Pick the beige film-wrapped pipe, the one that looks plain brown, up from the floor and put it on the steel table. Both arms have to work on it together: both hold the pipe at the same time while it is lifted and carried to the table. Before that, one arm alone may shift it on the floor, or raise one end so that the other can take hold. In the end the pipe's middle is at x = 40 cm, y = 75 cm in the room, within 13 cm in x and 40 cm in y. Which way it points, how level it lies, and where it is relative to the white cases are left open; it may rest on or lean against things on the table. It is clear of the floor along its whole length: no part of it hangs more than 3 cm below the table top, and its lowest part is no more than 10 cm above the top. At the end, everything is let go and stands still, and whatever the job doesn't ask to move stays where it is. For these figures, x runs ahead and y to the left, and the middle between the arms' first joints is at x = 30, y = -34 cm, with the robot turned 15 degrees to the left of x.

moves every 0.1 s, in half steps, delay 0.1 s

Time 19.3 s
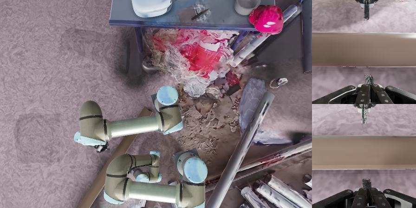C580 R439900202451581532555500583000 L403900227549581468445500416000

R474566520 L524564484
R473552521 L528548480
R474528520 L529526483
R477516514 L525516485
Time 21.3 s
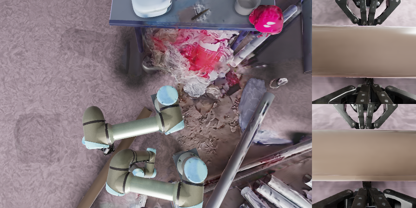C580 R430912209451581532554499584000 L411911221549581468445500416000

R496498502 L504500498
R496496502 L504498498
R496496502 L504498498
R493496503 L504500498
R493496503 L504500498
R493496503 L504500498
R495496501 L504500498
R495496501 L504500498
R490486497 L500488493499500497500
R486476492 L496478488502500497500
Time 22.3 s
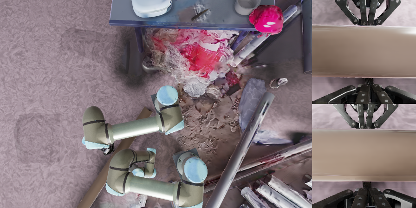C580 R430912209451581532554499584000 L412911221549581468445500416000

R473468479503500499500 L481470473
R461468467 L469470463504498498500
R440476457504498500500 L447480449501496498500
R425486450502496501500 L432490443501494498500
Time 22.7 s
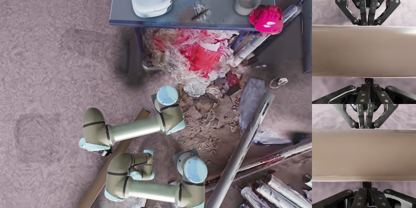C580 R426907204452581533554498584001 L407907216550581469446502416000

R413496455502494501500 L418500446500494500500
R411498463499492502500 L416502454500492500500
R421506480499494502500 L428510473498492499500
R435512491498494503500 L442518484497492501500
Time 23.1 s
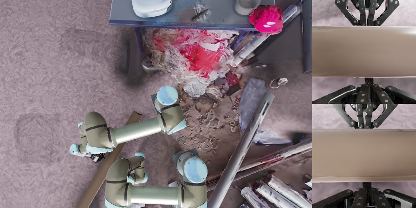C580 R409907196450581531550498587000 L390906206552581472450502413000

R465522500 L472528497
R485528502498498503500 L493534500497498501500
R498520503 L506524501
R497508501 L504512500
